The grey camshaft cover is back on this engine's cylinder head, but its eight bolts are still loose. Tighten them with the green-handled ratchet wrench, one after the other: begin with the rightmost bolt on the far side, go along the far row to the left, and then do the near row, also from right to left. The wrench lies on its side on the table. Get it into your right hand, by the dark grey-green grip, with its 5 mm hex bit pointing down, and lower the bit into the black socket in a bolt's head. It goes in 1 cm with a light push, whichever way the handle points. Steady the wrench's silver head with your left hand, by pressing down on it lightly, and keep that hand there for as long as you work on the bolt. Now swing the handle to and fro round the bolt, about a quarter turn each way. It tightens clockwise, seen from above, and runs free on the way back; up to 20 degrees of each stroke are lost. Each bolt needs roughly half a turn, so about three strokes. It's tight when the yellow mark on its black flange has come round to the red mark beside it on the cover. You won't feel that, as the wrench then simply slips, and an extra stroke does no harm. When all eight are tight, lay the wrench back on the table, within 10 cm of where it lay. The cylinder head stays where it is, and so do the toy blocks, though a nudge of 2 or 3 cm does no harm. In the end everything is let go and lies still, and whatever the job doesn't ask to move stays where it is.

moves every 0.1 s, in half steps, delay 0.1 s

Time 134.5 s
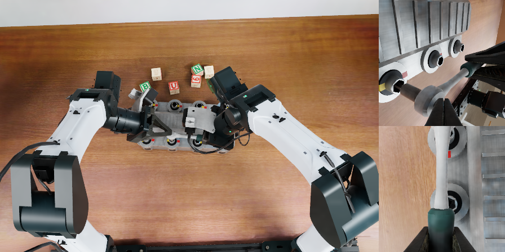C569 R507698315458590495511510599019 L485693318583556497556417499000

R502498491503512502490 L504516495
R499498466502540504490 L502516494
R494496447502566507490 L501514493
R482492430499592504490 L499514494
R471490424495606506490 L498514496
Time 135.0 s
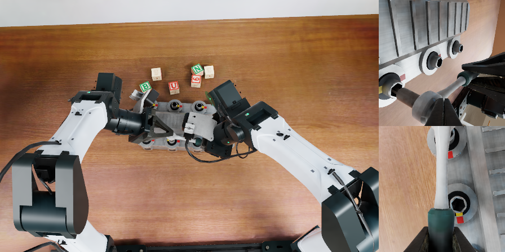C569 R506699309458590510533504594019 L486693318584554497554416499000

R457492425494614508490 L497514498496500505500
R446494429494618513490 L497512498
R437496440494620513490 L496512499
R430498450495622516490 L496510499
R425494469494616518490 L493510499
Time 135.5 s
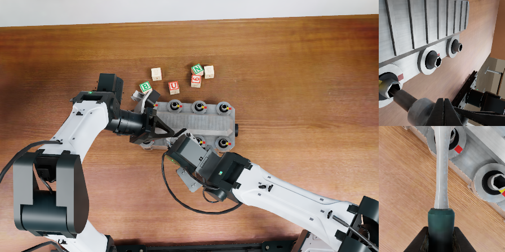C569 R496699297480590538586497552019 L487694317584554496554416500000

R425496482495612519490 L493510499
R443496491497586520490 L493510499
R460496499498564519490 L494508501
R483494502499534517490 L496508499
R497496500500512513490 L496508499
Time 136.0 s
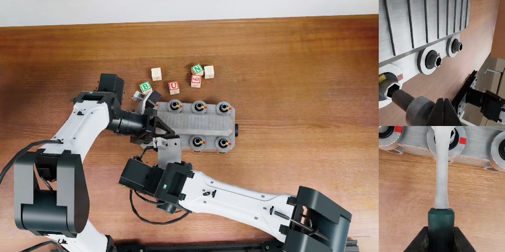C569 R486699295496590543600501508019 L487694317584554495554416500000

R524496501503476510490 L494508501
R547496502504448508490 L493508499
R567492509501418506490 L493508499
R576488519499400502490 L492508501
R578490533501390498490 L492508501
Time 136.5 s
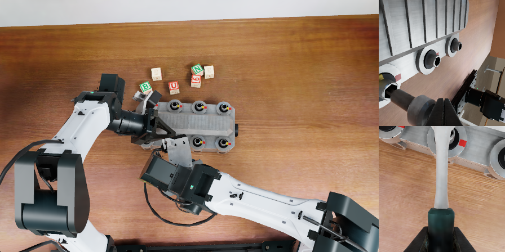C569 R494699296477590538592508538019 L488694317584553495554416500000

R575492544504384498490 L492508501
R565494556508382499490 L492508501501500506500
R556498565509382502490 L492508501501500506500
R539498567510388500490 L492510501499500507500
R524496570510392500490 L490510503499500507500
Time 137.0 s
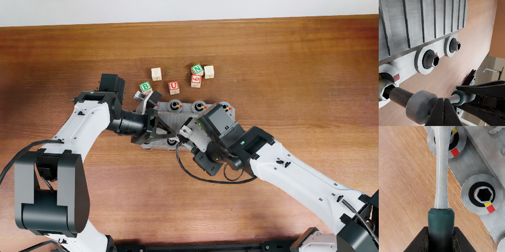C569 R505698307458590509546513588019 L488693317585553495553415500000

R512496553512418501490 L490510503501500508500
R503498538515442504490 L490510503502500507500
R502500514512472504490 L490510503502500507500
R500500500506494505490 L492510501499500507500
R495498473502528507490 L492510501499500507500
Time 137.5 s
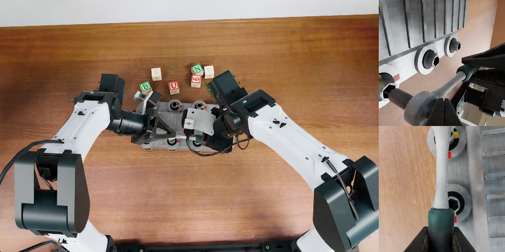C569 R507698314458591498515509599019 L488693317585553495553415500000

R494498452503558510490 L490510503501500506500
R481496434499588507490 L490508503502500507500
R470492425495604506490 L490508503502500507500
R457492425493614509490 L490508503502500507500
R448494431493618512490 L490508503502500507500
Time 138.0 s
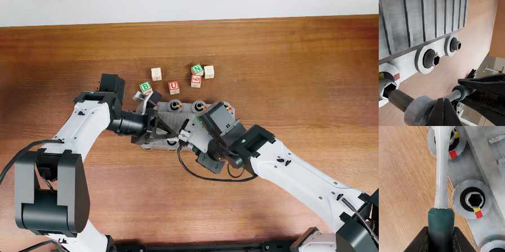C569 R503699304464590524557501582019 L488694317584553494553415500000

R437496440492620514490 L490508503502500507500
R430498450495622516490 L490508503502500507500
R425496469494616518490 L490508503501500506500
R426496480494612518490 L492506504
R445496492495586519490 L492506504
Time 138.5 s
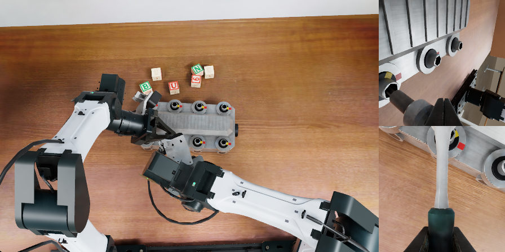C569 R490698295491590542596496528019 L488694317584554494554416500000

R460496499497564520490 L492506504
R479496501499540517490 L492506504
R488498503499526514490 L492506504
R493498502500516510490 L492506504
R496498502499512507490 L492506504
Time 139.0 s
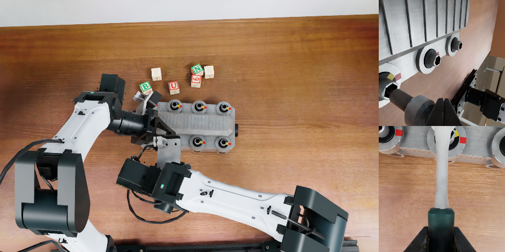C569 R486698295496590543600502505019 L488694317584554494554416500000

R497498500501510506490 L492506504
R499498502501510506490 L492506504
R499498502501508506490 L492506504502500507500
R500498503500506503490 L492506504502498507500
L492506504501498506500
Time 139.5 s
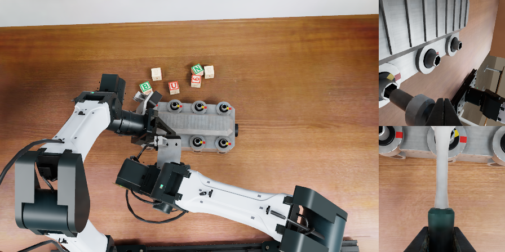C569 R485698295495590543600504502019 L488694317584554494554416500000

L490506503
R507498501502494501490 L490506503
R511500499503488500490 L490506503
R536500500504460501490 L490506503
R556500501506434499490 L490506503501498506500
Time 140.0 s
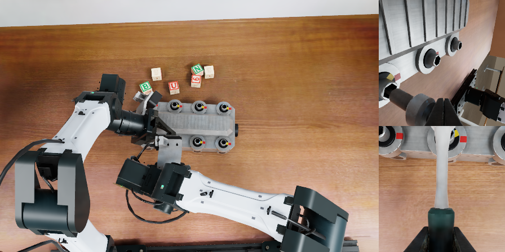C569 R486699295492589544600507504019 L488694317584553494554416500000

R572496509504406495490 L490506503501498506500
R581494520503390492490 L490506503501498506500
R581496536505380491490 L490508503501498506500
R578498546509376492490 L490508503502498507500
R568500556513374493490 L490508503501498508500
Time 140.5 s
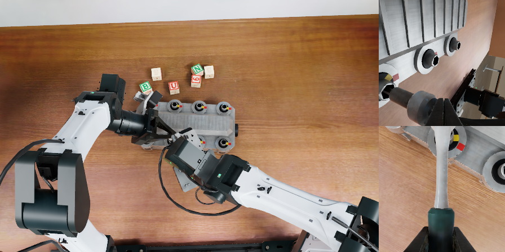C569 R500698300463590525576514564019 L488693317585553494553415499000

R560502565515372494490 L489508501499498507500
R544502570517378495490 L489510501499498507500
R526500574515382497490 L489510501499498507500
R515502555517410498490 L489510501499498507500
R506504541517432501490 L489510501499498507500
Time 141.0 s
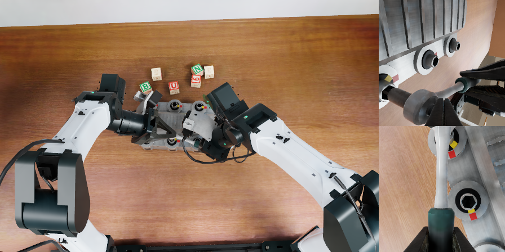C569 R506698311457590499528515595019 L488693317585553495553415499000

R502504517516462502490 L489508501499498507500
R502504504512484504490 L489508501499498507500
R497504478509520505490 L489508501499498507500
R493504457508548506490 L489508501499498507500
R481498437503578505490 L489508501499498507500
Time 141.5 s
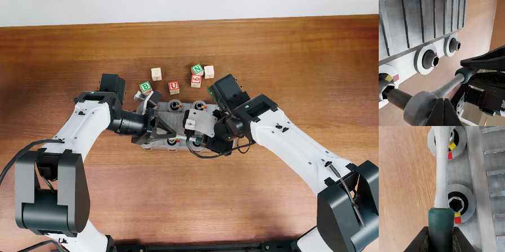C569 R506699310456589508532507595019 L488694317585553494553415500000

R472496429500596503490 L489508501501498508500
R458498431498606503490 L490508503501498508500
R448498434498610506490 L490508503499498507500
R439502445497612508490 L490508503502498507500
R433502455497612510490 L490508503501498506500
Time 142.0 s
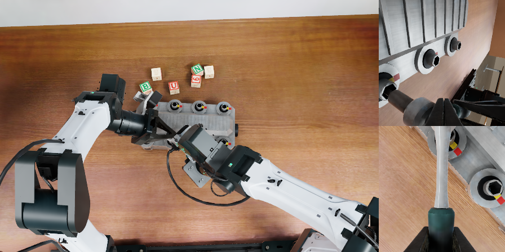C569 R498699299473590535580501560019 L488694317584553494553415500000

R430500473494608511490 L490508503501498506500
R430500483494604511490 L490506503501498506500
R447500494496578512490 L490506503
R463500502500554513490 L490506503
R487502500500524510490 L490496503
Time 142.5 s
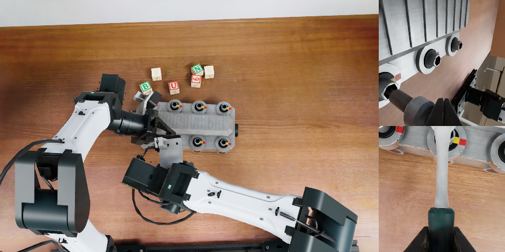C569 R486698295494590543600503506019 L488694317584553494554416500000

R503502500501502506490 L489486501
R529498502502468501490 L485454503502498507500
R550496504504442501490 L483424505503498505500
R565468511502416497490 L483396515510498503500
R575442518502402494490 L489370524521500496500
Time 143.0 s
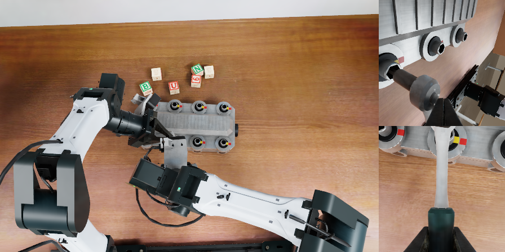C569 R490698295483589542597509521019 L485692314579560488561421508000

R573426530505394494490 L497368526527500488500
R567422538509388495490 L503380525528500484500
R546450539508380496490 L495406519524496483500
R525468540507374501490 L486424517520492480500
R482472549511372509490 L466432517522486479500
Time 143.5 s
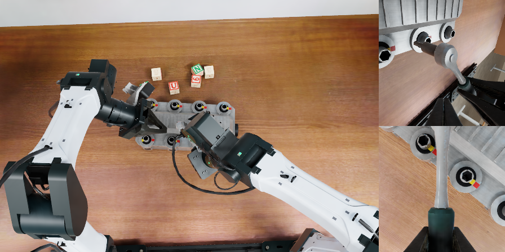C569 R507688305469592524574508567019 L482682316578562491562422507000

R451482553511372511490 L452434516521480476500
R420490549511376511490 L443434514520478475500
R406486551513382513490 L444440507518478474500
R412484540515408517490 L458450508518482474500
R426488529515432520490 L472458506520486475500
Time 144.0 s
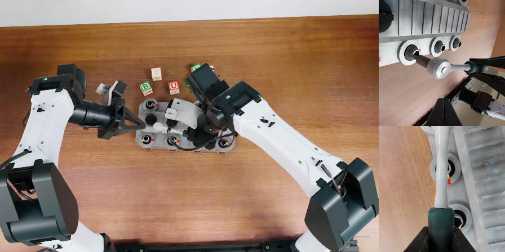C569 R495689317461592499519509598019 L467682318580560504559420514000

R455502508510456516490 L495474506520492478500
R472516501507472513490 L507490508519496479500
R477516497504480511490 L514486508519498479500
R485518490501482508490 L513478510516496480500
R488518486499484507490 L512468514516496480500
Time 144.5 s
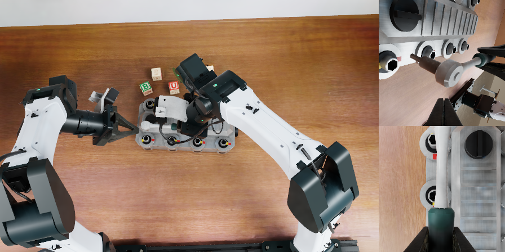C569 R491691320458591498506505600019 L465687317581558506557419514000

R488516486499486507490 L512462514515496481500
R488510486499486507490 L512458514515496481500
R490506487499486507490 L510458513513496480500
R490506487499486507490 L512458514513496480500
R490506487499486507490 L512458514515496481500
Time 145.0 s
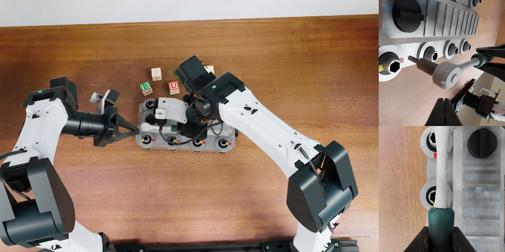C569 R491692320458591498505505600019 L465687317582557507556418513000

R493504489498488506490 L510460513514496483500
R493500492499492504490 L510464510511498486500
R495500496 L507470508509498489500
L506476505508498493500
L502482504505500497500
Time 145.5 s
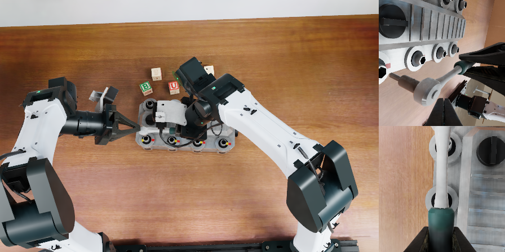C569 R490692318455589495499506600019 L466684318586551511550414510000

L500488503
L500496503
L499498504
L498500503
R502506501 L499504504
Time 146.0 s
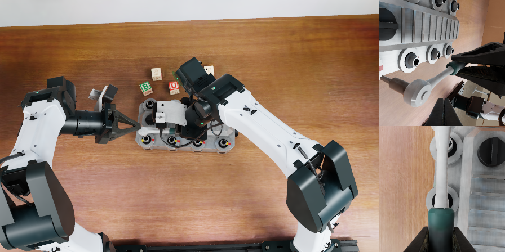C569 R490693318455589495499506600019 L466683319586550511549413509000

R500510500497500498490 L500512503
R503516500495500496490 L503524500
R503520500494500495490 L505536497
R503518500495500496490 L509548492
R501516498495500496490 L512556484488500499500
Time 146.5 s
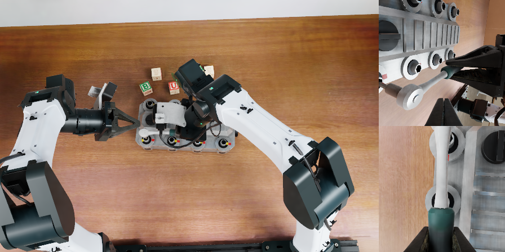C569 R490696318457590492499508600019 L466684321585550514550414504000

R503510500 L514552483486500499500
R503510500 L512548481484500498500
R501510498 L511540483484500498500
R503510500 L511534483484500498500
R504508498 L511532483484500498500
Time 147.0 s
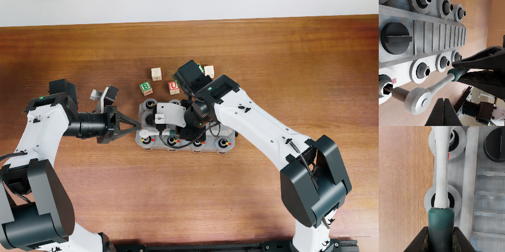C569 R490697318457590492499509600019 L466688321585550515550414504000

R504508498 L511530483484500498500
R504508498 L510530485484500498500
R504508498 L510530485486500499500
R504508498 L510524487488500499500
R504508498 L507514491493502499500
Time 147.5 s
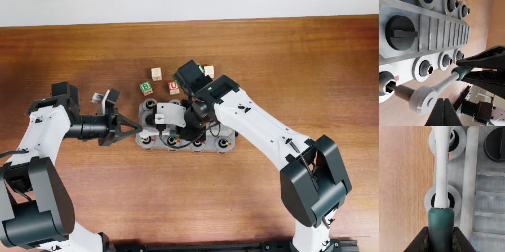C569 R489697318457590492499509600019 L467690319585550513549414509000

R503506500 L502508497
R504504498 L501504498
R503504500
R503504500
R503504500
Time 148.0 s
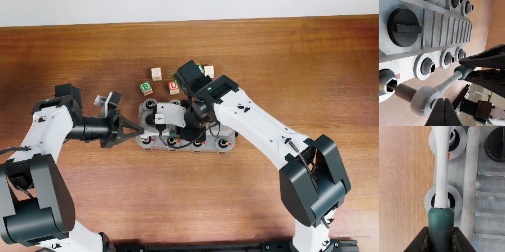C569 R490698318457590491499509600019 L467692319586550512550414510000

R503504500
R503504500
R503504500
R503502500
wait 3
L500502500
L500504500
L501512498
L503518500
R501502496500508500490 L503520500
R500500490500514503490 L502520497
R502496466499540504490 L501516496
R498488448501566506490 L500512497
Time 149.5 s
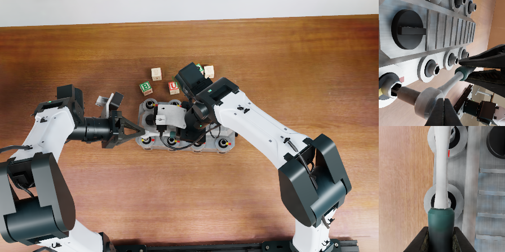C569 R490700317455589493505510599019 L468693319586550512549413508000

R484482429500590503490 L500512497
R473478421497606500490 L498512499
R459480422496614502490 L498512499
R449482426497618508490 L498512499
R438484436497620510490 L498512496
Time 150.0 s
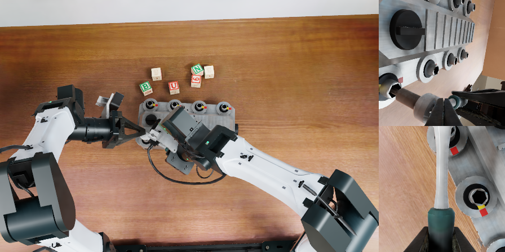C569 R485700304464590525560502580019 L468693319586549512549413508000

R432486444497620513490 L498512496
R422482464497616513490 L497510498
R422484477496612515490 L497510498
R437484489498586519490 L497508498
R456486498500564520490 L497508498
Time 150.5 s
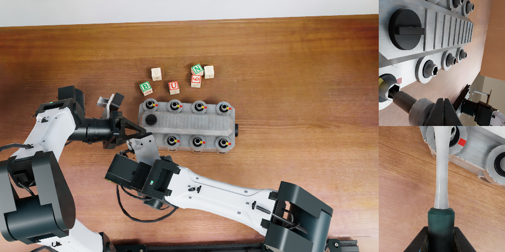C569 R472700296490590543597499525019 L468693319587548512548412509000

R478484503500534520490 L497508498
R492486504500514516490 L496506499
R521486506503478512490 L496506499
R543486506503448510490 L496506499
R564480520501420506490 L497506498
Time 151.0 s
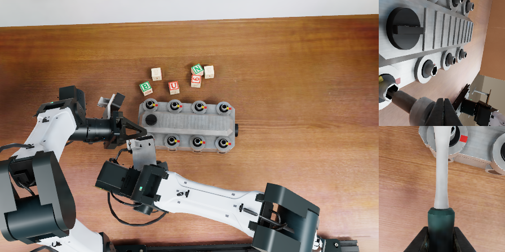C569 R473701296483588544596504528019 L469693319587548512548412509000

R571476530499402502490 L496506499
R568476543499392502490 L496506499
R565478554502388501490 L496508499
R555482563504386501490 L494508498
R544484570509384502490 L494508498
